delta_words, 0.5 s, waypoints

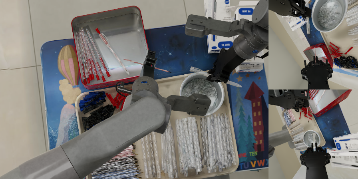R 193 1081 205, -36 89 -28, 22 37 90, 9. L 30 1066 224, 4 84 53, -28 52 -81, 2. Camera 1198, 0 99 15, 100 0 0

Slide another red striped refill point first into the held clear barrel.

R tipaway 0 close 9 L right 36 up 3 away 15 tipaway 3 cw 2 tipleft 1 close 2
